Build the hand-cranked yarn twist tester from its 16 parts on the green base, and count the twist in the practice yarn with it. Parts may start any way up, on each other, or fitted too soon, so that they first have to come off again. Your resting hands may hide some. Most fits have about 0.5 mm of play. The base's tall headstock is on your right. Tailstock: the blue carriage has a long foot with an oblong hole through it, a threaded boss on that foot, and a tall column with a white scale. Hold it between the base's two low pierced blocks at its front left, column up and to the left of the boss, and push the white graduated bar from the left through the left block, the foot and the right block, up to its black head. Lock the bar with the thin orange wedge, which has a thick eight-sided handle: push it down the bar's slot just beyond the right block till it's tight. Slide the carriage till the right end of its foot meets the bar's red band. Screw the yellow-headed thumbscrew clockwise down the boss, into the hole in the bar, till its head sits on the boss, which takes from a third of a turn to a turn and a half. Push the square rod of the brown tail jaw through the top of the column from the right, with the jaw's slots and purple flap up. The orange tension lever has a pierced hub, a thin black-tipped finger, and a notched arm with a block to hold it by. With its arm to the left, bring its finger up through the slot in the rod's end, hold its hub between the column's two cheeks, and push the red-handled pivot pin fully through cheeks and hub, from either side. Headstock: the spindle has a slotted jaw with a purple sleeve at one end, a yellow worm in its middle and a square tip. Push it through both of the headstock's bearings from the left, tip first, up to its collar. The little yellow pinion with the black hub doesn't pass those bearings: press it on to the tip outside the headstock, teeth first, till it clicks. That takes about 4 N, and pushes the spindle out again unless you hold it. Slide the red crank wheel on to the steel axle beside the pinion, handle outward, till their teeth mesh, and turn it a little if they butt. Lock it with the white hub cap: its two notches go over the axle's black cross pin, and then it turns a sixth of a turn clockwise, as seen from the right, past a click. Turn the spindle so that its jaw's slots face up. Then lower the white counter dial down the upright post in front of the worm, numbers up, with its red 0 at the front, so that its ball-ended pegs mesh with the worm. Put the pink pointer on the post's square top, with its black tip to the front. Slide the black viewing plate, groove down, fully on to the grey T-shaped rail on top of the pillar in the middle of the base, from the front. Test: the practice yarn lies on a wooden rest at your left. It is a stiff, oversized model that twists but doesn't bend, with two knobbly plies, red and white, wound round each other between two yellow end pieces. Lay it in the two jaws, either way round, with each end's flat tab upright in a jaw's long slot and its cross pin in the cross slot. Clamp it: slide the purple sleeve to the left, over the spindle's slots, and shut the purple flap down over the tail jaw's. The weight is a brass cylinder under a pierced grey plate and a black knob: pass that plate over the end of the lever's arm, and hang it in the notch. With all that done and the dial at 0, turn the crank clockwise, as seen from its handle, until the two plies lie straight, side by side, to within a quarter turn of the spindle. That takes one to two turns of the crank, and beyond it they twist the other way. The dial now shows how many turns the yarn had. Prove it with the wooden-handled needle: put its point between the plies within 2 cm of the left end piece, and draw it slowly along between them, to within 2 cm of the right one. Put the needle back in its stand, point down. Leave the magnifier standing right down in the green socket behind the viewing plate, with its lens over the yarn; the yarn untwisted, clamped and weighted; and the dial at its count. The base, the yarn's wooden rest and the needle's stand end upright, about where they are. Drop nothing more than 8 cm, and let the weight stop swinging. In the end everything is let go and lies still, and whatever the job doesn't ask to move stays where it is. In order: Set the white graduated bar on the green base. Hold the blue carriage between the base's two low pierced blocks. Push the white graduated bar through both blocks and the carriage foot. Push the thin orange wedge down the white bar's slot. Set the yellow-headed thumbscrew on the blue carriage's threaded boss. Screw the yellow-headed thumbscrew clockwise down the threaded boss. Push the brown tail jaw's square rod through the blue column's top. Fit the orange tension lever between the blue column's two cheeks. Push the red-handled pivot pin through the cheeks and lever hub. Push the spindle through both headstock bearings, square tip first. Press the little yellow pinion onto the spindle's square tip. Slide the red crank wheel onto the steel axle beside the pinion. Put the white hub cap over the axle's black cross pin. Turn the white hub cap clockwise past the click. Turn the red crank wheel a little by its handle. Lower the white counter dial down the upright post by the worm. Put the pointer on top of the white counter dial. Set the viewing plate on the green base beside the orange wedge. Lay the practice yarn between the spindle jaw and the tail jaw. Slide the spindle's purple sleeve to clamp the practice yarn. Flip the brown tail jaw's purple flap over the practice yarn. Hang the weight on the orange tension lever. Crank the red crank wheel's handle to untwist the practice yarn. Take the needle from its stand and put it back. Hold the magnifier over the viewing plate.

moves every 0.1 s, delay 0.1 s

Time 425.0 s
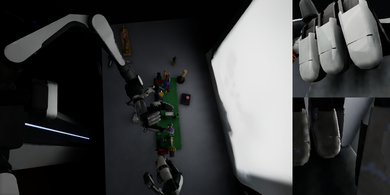C573 R516694244501499600454411499024 L521668282581542459478457413092

R499499501500499507490
R500500500500500500490
R500500500500500500490
hold
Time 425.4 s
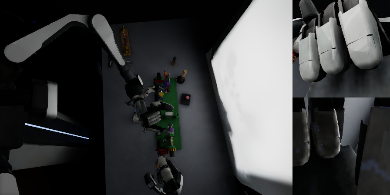C573 R516694244499499600459409499024 L521668282581542459478457413092

hold
hold
hold
R500500500500500500520
R500500500500500500520
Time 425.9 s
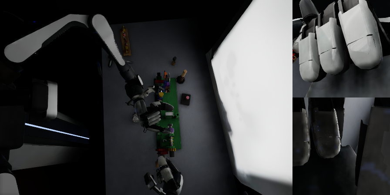C573 R516694244499499600459409499024 L521668282581542459478457413092

R500500500500500500516
R502500500500501499510
R503500500500501499507
R502501499499500499506
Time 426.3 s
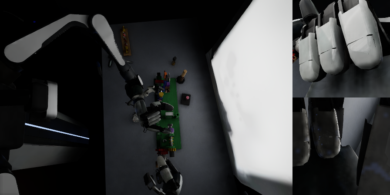C573 R516694244499499600460408499033 L521668282581542459478457413092

R502501500500500499505
R501500500
hold
hold
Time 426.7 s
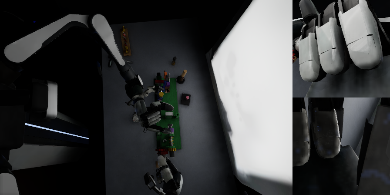C573 R516694244499498600460408498034 L521668282581542459478457413092

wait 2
R500500493500500494500
R501501486500500489500
R500502482499501489500
R499502485498501494500
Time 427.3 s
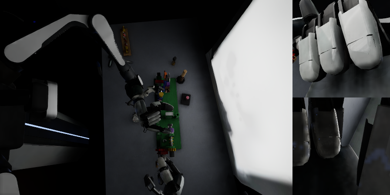C573 R517694242498497600450413496034 L521668282581542459478457413092

R498502488498501496500
R499501490500501494500
R499501490500501494500
R498502489499500495500
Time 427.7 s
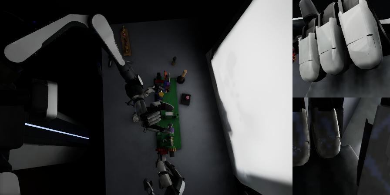C573 R517694238499497600442419497034 L521668282581542459478457413092

R498502489499500495500
R498501490499501495500
R498501493
R497501497
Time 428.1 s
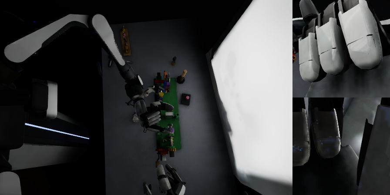C573 R517694235499499600436423498034 L521668282581542459478457413092

hold
hold
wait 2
R510498493496500494500 L501506518497495511500
R521498488493500488500 L502512536494490522500
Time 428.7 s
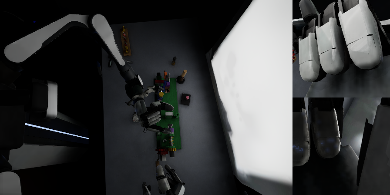C573 R517695234498500600435424499034 L522668282580544459480455413092

R534501485485502484500 L501513542493487527500
R542505486479502481500 L501510539494486527500
R536508485475501487500 L500508533494487527500
R524511486474499495500 L500507531493488527500
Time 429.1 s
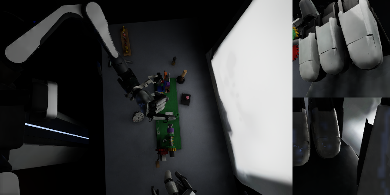C573 R528697227500525597420442515034 L523673296566567466514445418092

R510509493478496501500 L501506531493487527500
R497503504489494506500 L500502520497492515500
R485503508489490511500 L500502520497492515500
R475499512490482513500 L500507525494490523500
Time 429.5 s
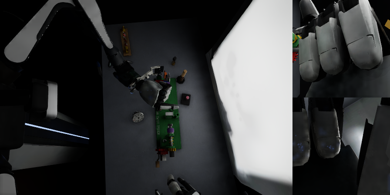C573 R529702223491551585420446525034 L523676306547582467542446427092

R467494518494478516500 L501508532493488527500
R469488525499478513500 L504508543495487526500
R472486527502478510500 L504510549495486526500
R481493528503487506500 L503506534498491515500
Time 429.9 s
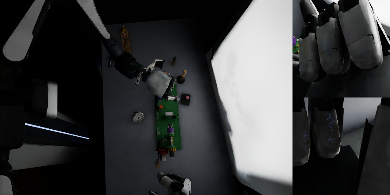C573 R516700228456554572426433506034 L523681317519590462570460441092

R489502528502496502500 L504500518501496504500
R492506524 L502499504
R492505521
R495503513
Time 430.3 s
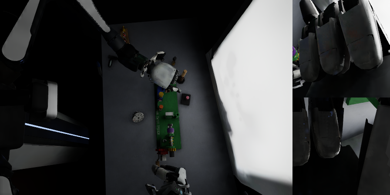C573 R512700236450551569429430500034 L524681324514592463577466446092

R498501507
R500500504
R501500502
R500500502
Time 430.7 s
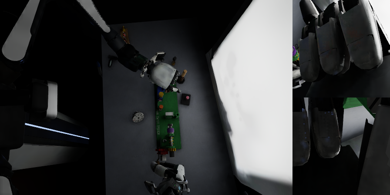C573 R511701238449551569429430499034 L524681324514592463577466446092

R500500502
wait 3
R500500501500500500463
R500500501500500500463
R500500500500500500479
R500499500500500500488
